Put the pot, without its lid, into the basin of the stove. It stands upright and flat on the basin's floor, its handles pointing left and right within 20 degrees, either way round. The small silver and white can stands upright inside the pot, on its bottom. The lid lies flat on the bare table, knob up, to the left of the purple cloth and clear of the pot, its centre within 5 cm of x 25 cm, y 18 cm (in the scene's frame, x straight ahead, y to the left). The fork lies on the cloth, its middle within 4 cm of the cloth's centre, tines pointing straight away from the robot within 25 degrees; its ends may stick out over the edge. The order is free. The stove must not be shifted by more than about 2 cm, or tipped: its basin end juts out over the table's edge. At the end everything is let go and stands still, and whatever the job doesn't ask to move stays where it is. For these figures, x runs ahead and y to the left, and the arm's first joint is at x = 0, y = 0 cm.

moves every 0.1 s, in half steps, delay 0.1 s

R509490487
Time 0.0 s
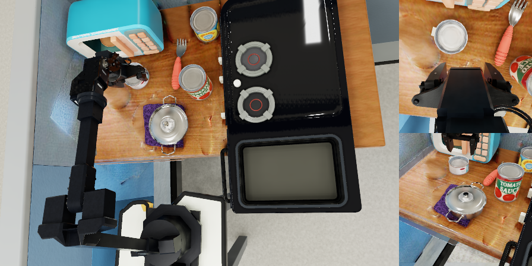C573 R422657310498598517402501482056

R519484472
R543486437489504499492
R559494409480506499492
R571508400477508497487
R572514402477508497491
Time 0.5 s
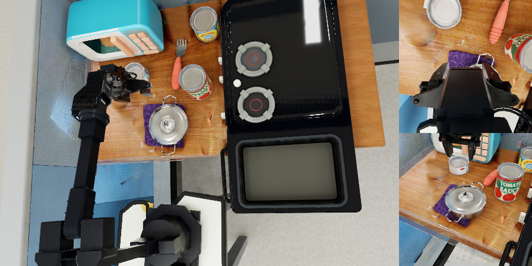C573 R431654295500600509402501482045

R552532428485506499495
R535548455496506500500
R518548475
R509540487
R505522496
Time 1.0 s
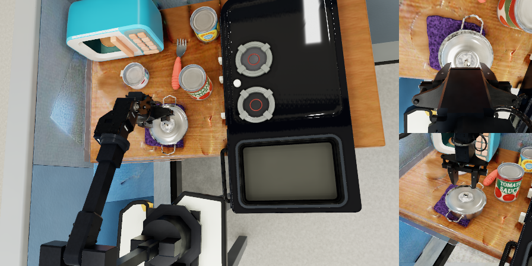C573 R438662285501600504401502484040

R503514495
R503510495
R503510495
R504506497
R501504498
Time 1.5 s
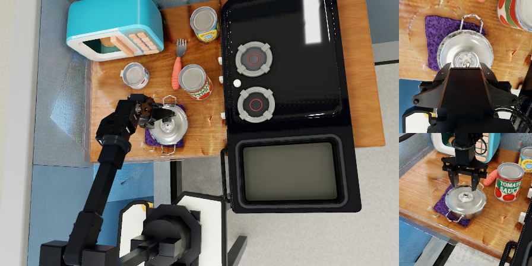C573 R438663284501600504401502485040

R501504498
hold
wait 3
R498516499
R498534499
R497538496
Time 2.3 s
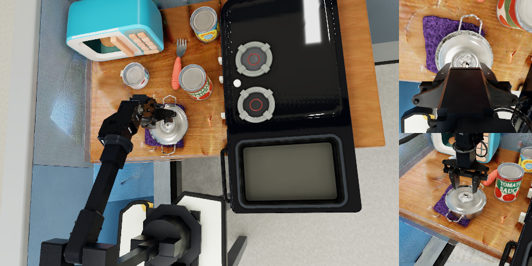C573 R439666284501600504401502485040

R497532496
R498514499497500501460
R498504499497500501460
R498502499500498500474
R498502499500498500487
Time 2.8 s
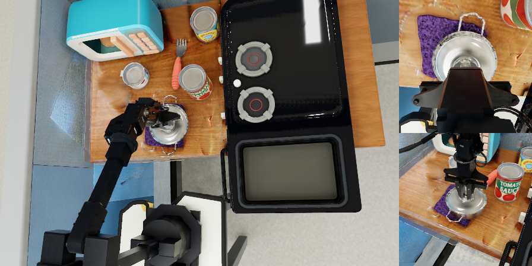C573 R439670284501600503401502485013

R498502499498500499487
R498502499500500500487
R498478504
R499456506
R500450504
R500450509
R500464509
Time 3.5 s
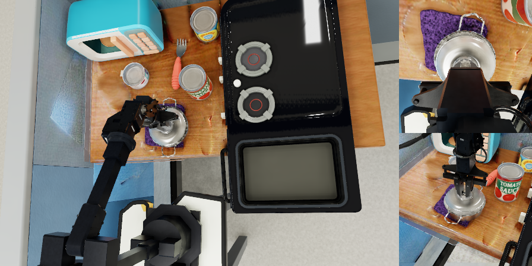C573 R439665283501600499401500485013

R500480509
R499488506
R499488506
R499488506
R499488506
R500490504
R501494503
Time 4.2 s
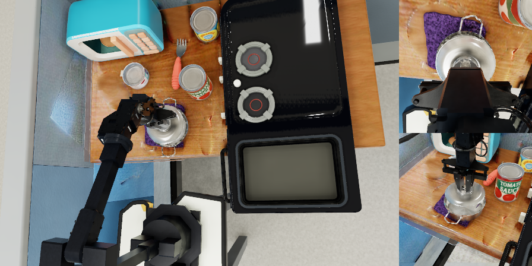C573 R439663284501600501401501484013

R499496502
hold
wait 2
R472504497498490499490
R442504494500480500490
R397508489500464500490
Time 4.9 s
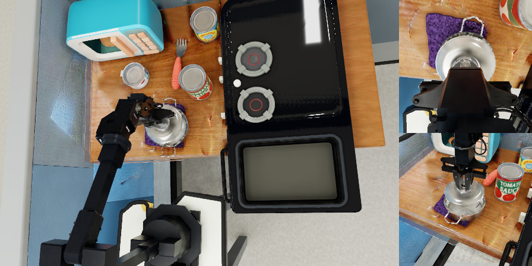C573 R432663283501600502403501477013

R366516484500452500490
R351524478498440499490
R353532479498434499490
R377550485498454499490
R399564485498476499490
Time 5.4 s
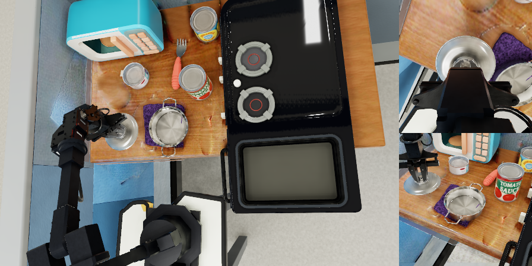C573 R402667280500600503420502440013

R447566488496490498490
R480556494
R497540496
R500528496
R501518494497502501515
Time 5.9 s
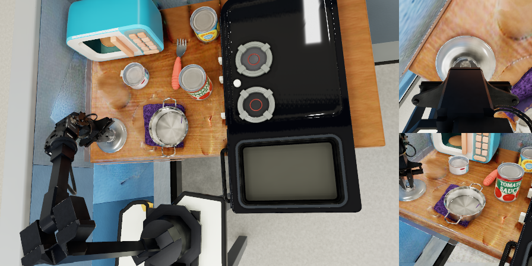C573 R394677281500600504423503436013

R502512492497502501515
R504510493498500499512
R504510493
R503510495
R504510493
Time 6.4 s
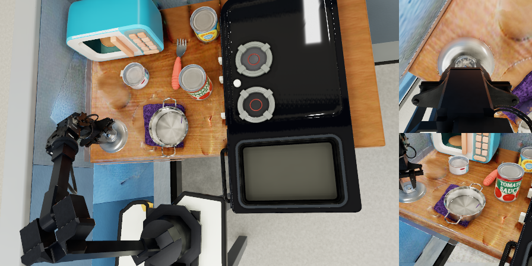C573 R394677280499600504423502437027

R503506495
R502506496
hold
hold
hold
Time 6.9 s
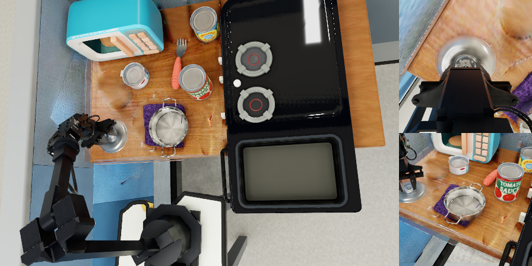C573 R395678280500600504423502437027

hold
R499476502
R497452505
R518418505
R537390503
R576408502507510504500
R605440506507520504500
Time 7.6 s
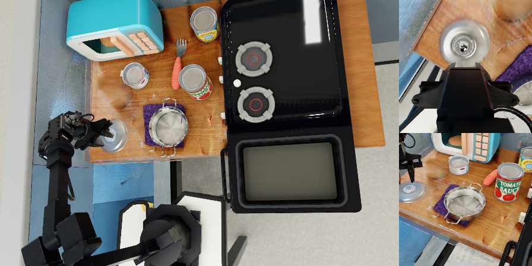C573 R401663278500600502422501438027

R624476500502526501507
R626500497503526499507
R593522495503516499500
R564538498503508499500
R533538497
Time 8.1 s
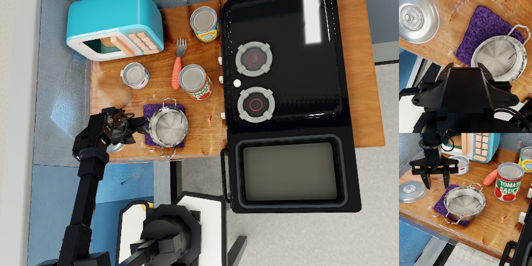C573 R426664277500600503414501450034

R513530500
R504518500
R503506499
hold
hold
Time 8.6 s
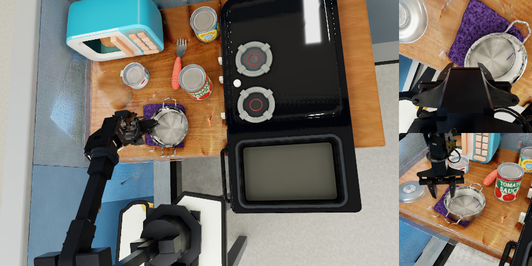C573 R427668277500600503413501451034

R500520500
R498542499
R498548495496498500500
R498542495
R499520497500498500466
R499506497500498500466
